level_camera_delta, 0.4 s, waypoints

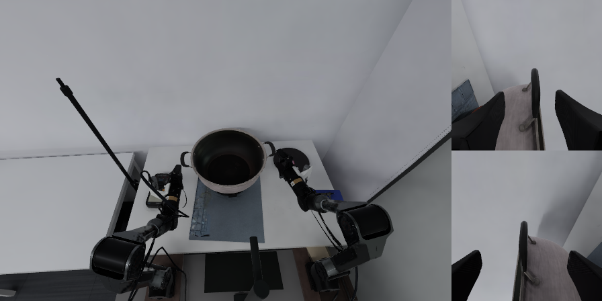R 219 687 540, -32 4 95, 14 99 1, 88. L -217 691 479, 3 5 100, 13 -99 5, 51. Camera 891, -2 76 65, 100 2 0

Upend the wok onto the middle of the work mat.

R500500500501501500501 L500494500502501501499
